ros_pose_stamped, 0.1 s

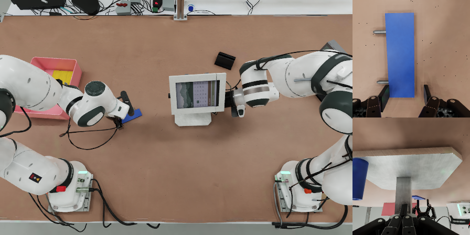R 336 -88 78, 2 87 -49, -100 1 -2, 1. L 270 324 14, 0 0 -100, -91 -42 0, 58. Camera -96 30 1036, 36 0 -93, 0 -100 0
right_pose: {position: {x: 0.3357, y: -0.0879, z: 0.0781}, orientation: {x: -0.612, y: 0.610, z: 0.346, w: 0.366}}
right_gripper: {position: 0.0007}
left_pose: {position: {x: 0.2704, y: 0.3244, z: 0.0141}, orientation: {x: 0.844, y: -0.537, z: -0.001, w: 0.001}}
left_gripper: {position: 0.0584}

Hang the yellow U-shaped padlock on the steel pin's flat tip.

right_pose: {position: {x: 0.3279, y: -0.0630, z: 0.0751}, orientation: {x: -0.614, y: 0.608, z: 0.348, w: 0.363}}
right_gripper: {position: 0.0002}
left_pose: {position: {x: 0.2754, y: 0.3316, z: 0.0111}, orientation: {x: 0.847, y: -0.532, z: 0.000, w: -0.001}}
left_gripper: {position: 0.0580}
